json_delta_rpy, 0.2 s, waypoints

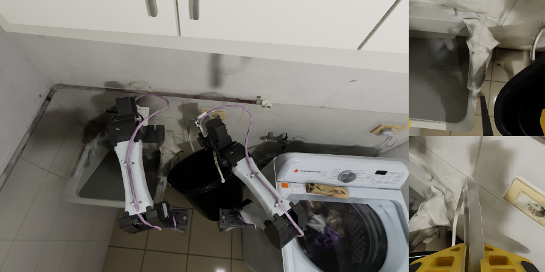R 313 2 256, 72 35 -60, 53 -84 14, 7. L 274 223 305, 44 0 -90, 1 -100 1, 94. Camera -96 20 988, 47 -2 -88, -2 -100 2

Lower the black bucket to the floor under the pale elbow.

{"right": {"position": {"x": -12.7, "y": 10.9, "z": -49.2}, "rotation": {"roll": -3.7, "pitch": 9.1, "yaw": 5.6}, "grip": 0.00}, "left": {"position": {"x": 0.0, "y": 0.0, "z": 0.1}}}
